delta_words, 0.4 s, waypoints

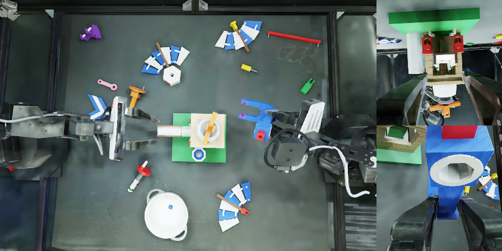R 183 545 68, -56 69 46, 7 -51 86, 20. L -95 592 42, 87 49 -2, 3 -1 100, 43. Camera 694, -2 100 9, 100 2 0

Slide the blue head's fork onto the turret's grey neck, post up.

R left 18 up 32 near 47 tipnear 19 cw 4 tipleft 16 close 20 L open 1
